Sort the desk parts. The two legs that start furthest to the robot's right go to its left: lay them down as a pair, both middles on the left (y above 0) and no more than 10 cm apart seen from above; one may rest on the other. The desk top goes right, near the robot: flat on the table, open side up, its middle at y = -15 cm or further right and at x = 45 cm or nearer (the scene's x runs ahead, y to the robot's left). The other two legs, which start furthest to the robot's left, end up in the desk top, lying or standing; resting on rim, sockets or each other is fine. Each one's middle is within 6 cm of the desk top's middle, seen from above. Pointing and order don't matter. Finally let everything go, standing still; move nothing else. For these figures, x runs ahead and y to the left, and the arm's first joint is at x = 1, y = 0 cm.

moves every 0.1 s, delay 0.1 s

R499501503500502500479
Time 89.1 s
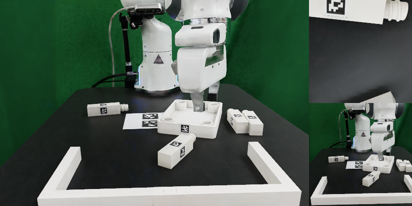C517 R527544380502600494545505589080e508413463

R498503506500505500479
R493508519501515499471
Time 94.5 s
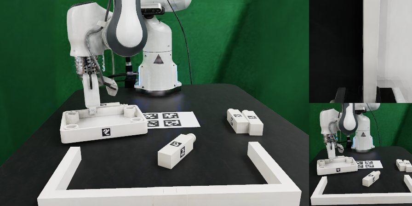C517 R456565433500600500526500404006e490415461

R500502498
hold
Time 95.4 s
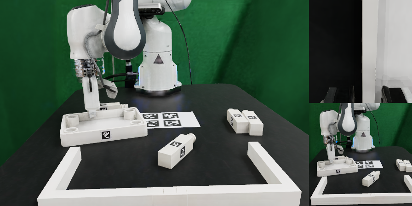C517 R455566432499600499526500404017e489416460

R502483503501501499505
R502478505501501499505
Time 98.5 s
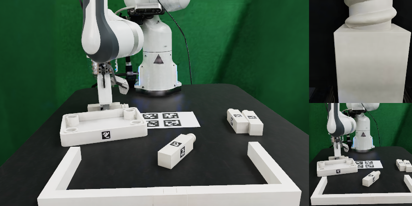C517 R462568451500600500519500402038e482418461

R500500499500500500494
hold
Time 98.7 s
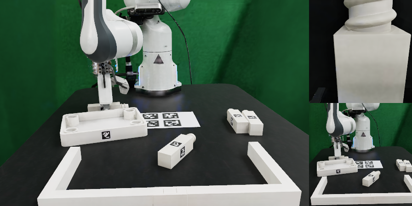C517 R462568451500600500519500402030e482418460

hold
hold
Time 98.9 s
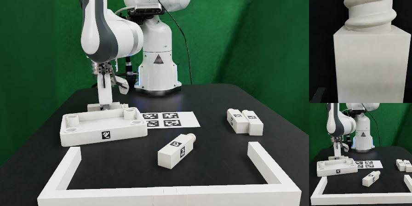C517 R462568451500600500519500402030e482418461

hold
hold
R500497500500500500470
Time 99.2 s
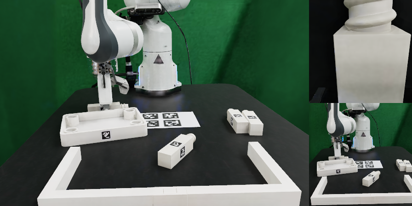C517 R462568451500600500519500402030e482418461

R500495500500500500470
R500490500500500500471
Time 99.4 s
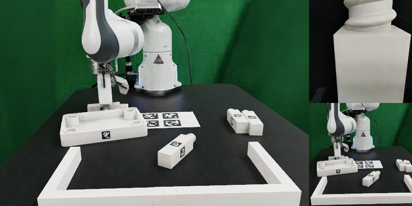C517 R462568451500600500519500402030e482417461

R500487500
R504476498503498498490
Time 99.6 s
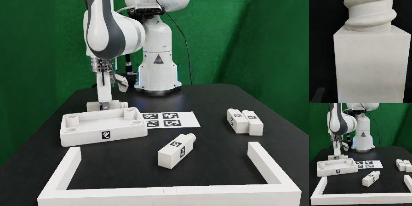C517 R461566451500600500519500402030e482415464

R508466497506497495490
R522464484506491495490e546466554
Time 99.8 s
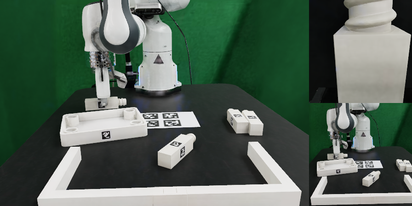C517 R461563450500600500521500402030e486412468

R536464474505485496490e531470559
R559473462502477498490e528479542
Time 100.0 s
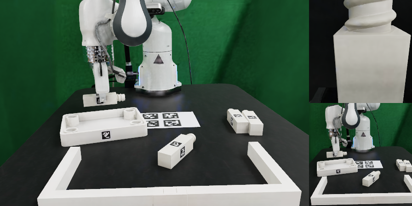C517 R461558447501600501525501403030e493408473

R576481452499470501490e530488523
R586490451498469501490e530496507
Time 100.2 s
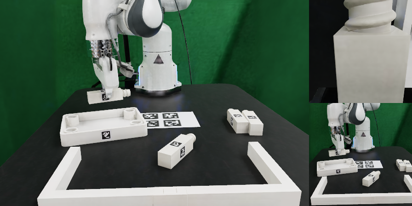C517 R470554440501600501539501408030e498405479

R577498458499471501490
R560501469500476501490
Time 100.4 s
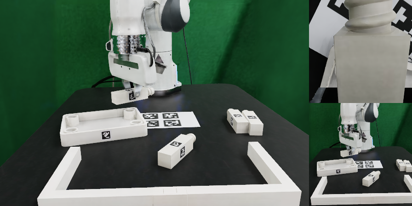C517 R489552430500600500560500420030e504404480

R553501476501477500490
R558503482501477500490
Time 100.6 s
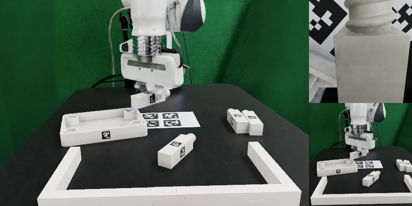C517 R501552424500600500574500433030e508405478

R557506486501477500490
R544517491500480500490
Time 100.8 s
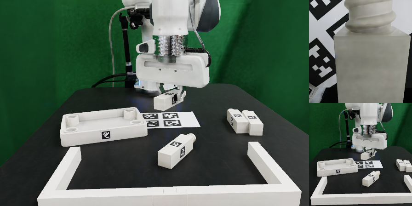C517 R514553420500600500585500447030e512406476

R537525495500483500490
R521529497500489500490
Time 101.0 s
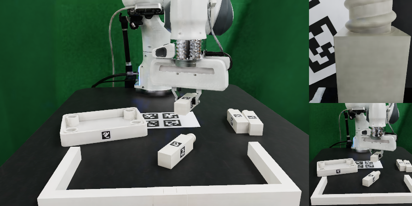C517 R523557419500600500592500460030e517409472

R512527498500494500490
R501518498
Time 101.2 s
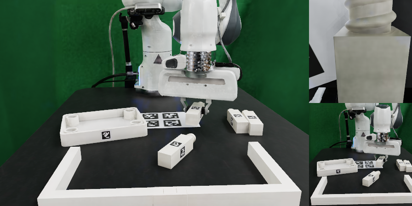C517 R528563419500600500594500467030e521413466

R499514499
R501507499
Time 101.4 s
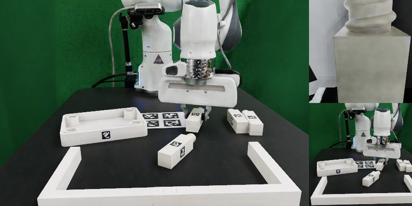C517 R528567419500600500595500468030e521416462

R501504499
hold
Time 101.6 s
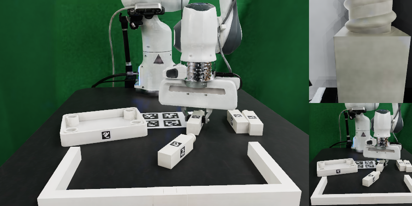C517 R528568418500600500595500468030e521417460

hold
hold
hold
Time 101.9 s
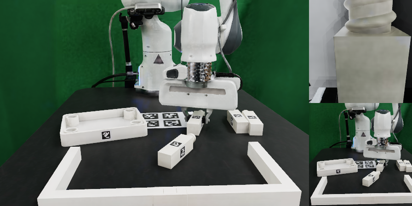C517 R528568418500600500595500468030e521417460

R499500500500500500514
R499499500500500500511
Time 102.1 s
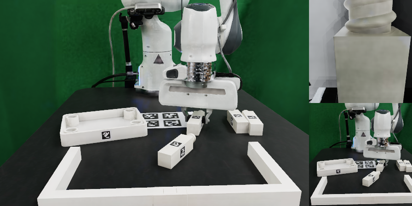C517 R528568418500600500595500468030e521417460

R500493500500500500508
R500488500
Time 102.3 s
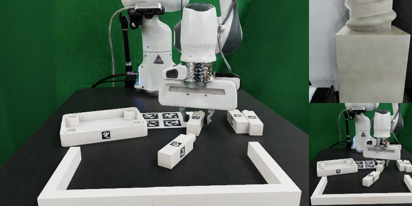C517 R528568418500600500595500468040e521417460

R502476501500500500507
R504469502500499500507
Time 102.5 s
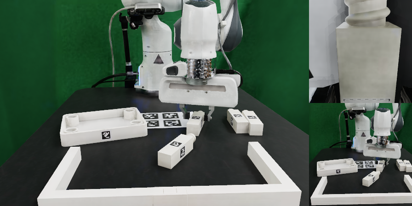C517 R528565418500600500595500468041e521415464

R520474502501495500524
R532484501501493500521
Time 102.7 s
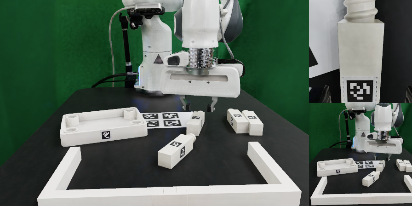C517 R530558418501600500596499470052e521411470

R547499497500490501522
R553505496500487501513
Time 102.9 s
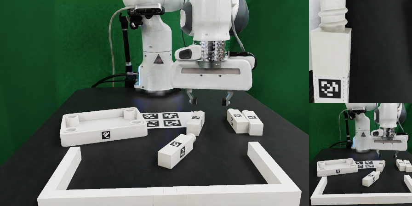C517 R539556418501600500597499477069e522410473

R549508496500489501506
R541508496500491501500
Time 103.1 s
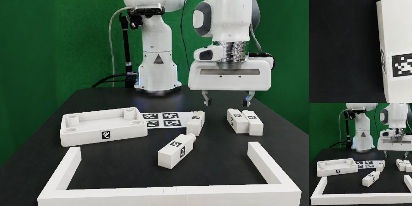C517 R550557417500600500599500487078e527411472

R522504498500494501500
R511502499
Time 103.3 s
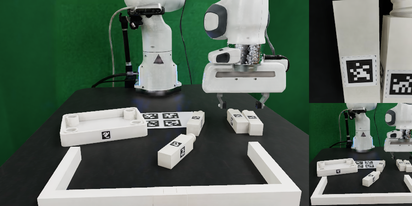C517 R558559417500600499600500493078e531413471

hold
hold
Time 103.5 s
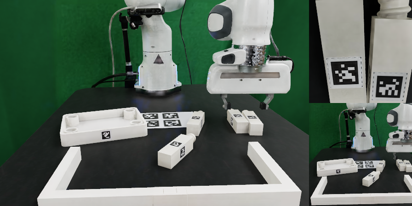C517 R559559416500600499600500494078e532414471

hold
hold
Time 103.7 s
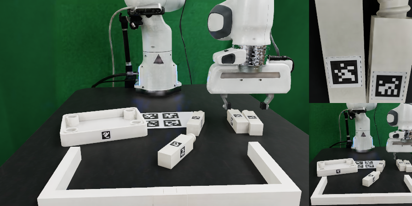C517 R560559416500600499600500494078e532414471

hold
hold
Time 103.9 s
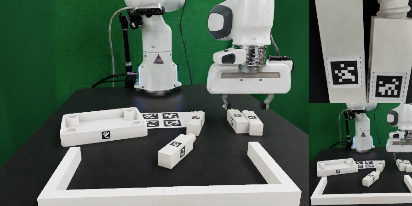C517 R559559416500600500600500494078e532414471

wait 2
R500504500
R500508500
R500516500
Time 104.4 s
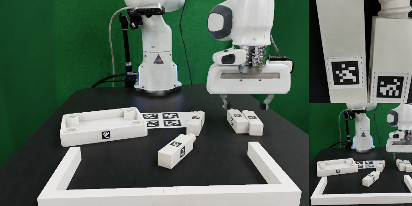C517 R559560417499600500600501494078e532414470

R501520500
R501519500
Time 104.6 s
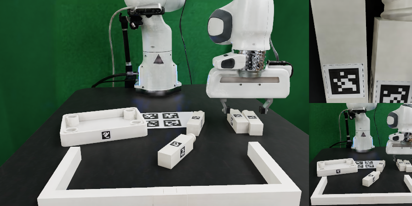C517 R559563417499600500600501494078e534416468

R501514500
R501507500
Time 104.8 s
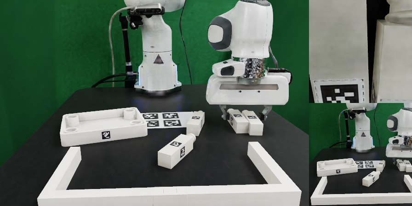C517 R559567417499600500600501494078e536419465

R500504500
hold
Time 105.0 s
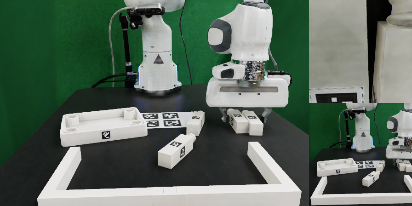C517 R559568417499600500600501494078e536420464

hold
R501500500500500499460
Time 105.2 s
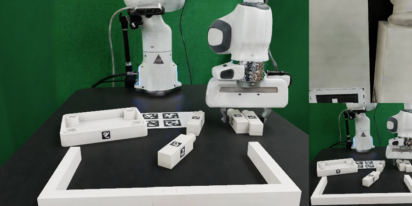C517 R559568417499600500600501494078e536420464

R501500500500500499460
R500500500500500499460
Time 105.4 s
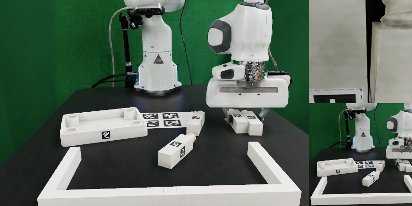C517 R559568417500600500600500494060e536420464

R500500500500500500460
R500500500500500500460
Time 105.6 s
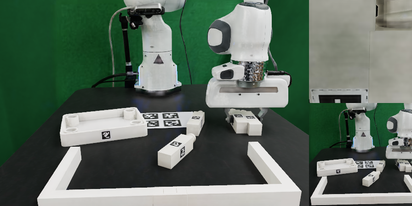C517 R559568417500600500600500494057e536420464

R500500500500500500460
hold
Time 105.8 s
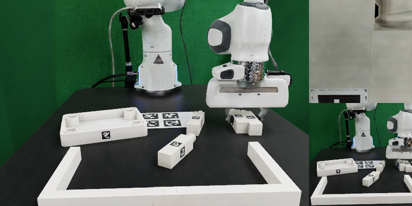C517 R559568417500600500600500494058e535420464

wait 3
R500495500
R499489500
R493473500500502500490
R487460501500505500490
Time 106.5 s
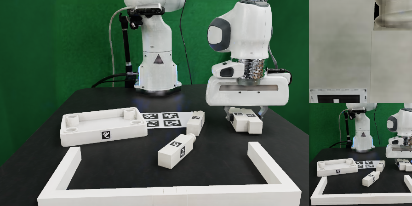C517 R559565416500600500600500493058e534418466

R469462502501511500490
R456471503501516501490
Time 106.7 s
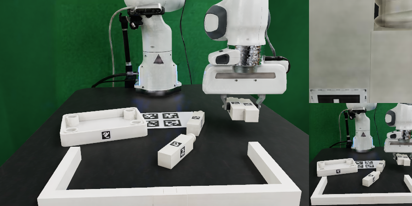C517 R555557416501600500599499487058e529412472

R442487501500520501490
R440494500499522500490
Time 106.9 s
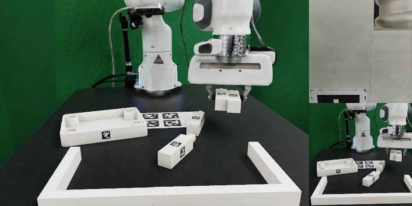C517 R544552416500600500596500473059e523408476

R438498501500522500490
R439499500500522500490
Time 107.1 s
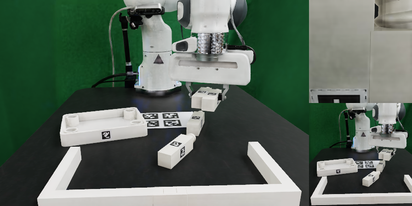C517 R531552416500600500590500457058e518407477

R441498500500522500490
R440498500499522500490
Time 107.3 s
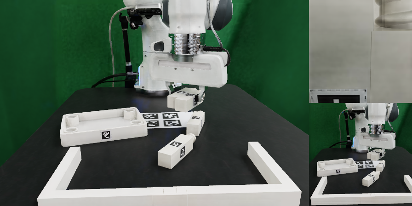C517 R517551416500600500582501442059e514406477

R439499500499522500490
R440499500500522499490
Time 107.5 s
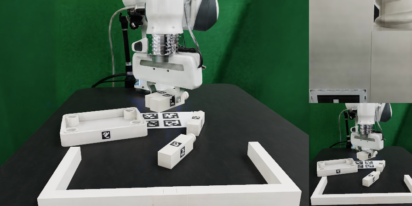C517 R504551416499600500570500429059e511406476

R440499499500521499490
R440499498500521500490
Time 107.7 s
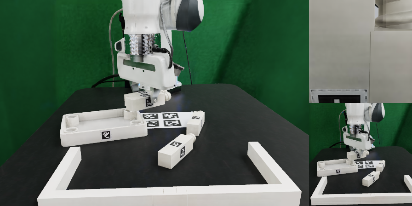C517 R491551417500600500557500418058e507406475

R445502498500520500490
R450504499501519500490
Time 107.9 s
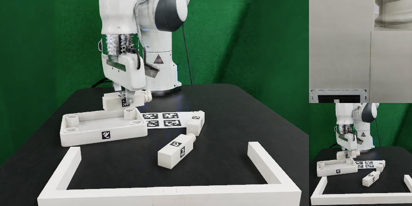C517 R478551417500600499543500410058e504407473

R466515498500512500490
R479523498500507500490
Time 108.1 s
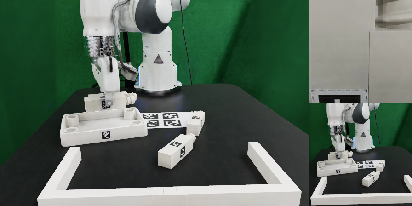C517 R468552417499600500531500405058e502409469

R494529498500503500490
R499527497
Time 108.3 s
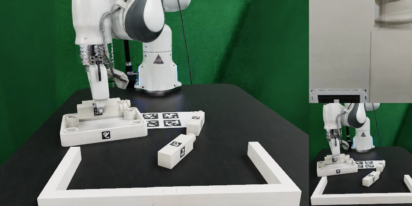C517 R464558417499600500527501404058e501412464

R502519497
R500514499
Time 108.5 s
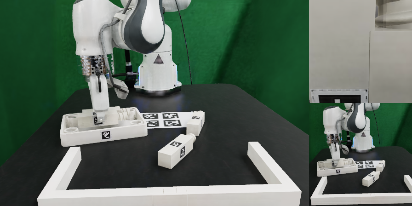C517 R464563417499600501527501404057e500416458

R500507499
R500503498
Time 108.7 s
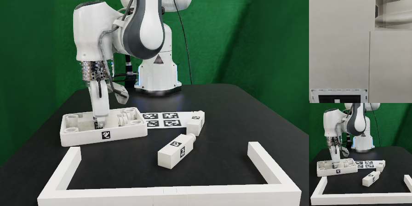C517 R464566417499600501527501404058e499418456

R501501498
hold
